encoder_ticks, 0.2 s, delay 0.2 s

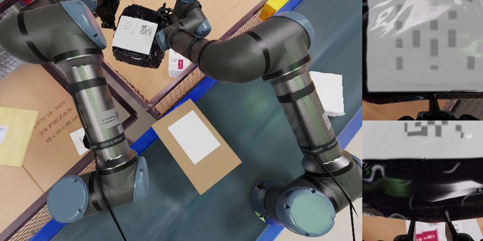R joints -57 -157 -58 -42 104 -46, 765 115 286, 5 32 -94, 99 -17 -1, 40. L joints -71 -152 -56 -65 83 118, 815 413 312, -2 -13 -99, -99 16 0, 0. Camera 75 -1 1147, 27 4 -96, 5 -100 -2
1400,263,1390,1567,3235,1528,40,1238,314,1414,1304,2996,3390,0

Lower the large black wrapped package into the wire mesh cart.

1408,210,1456,1564,3238,1532,39,1241,264,1459,1301,2991,3397,0
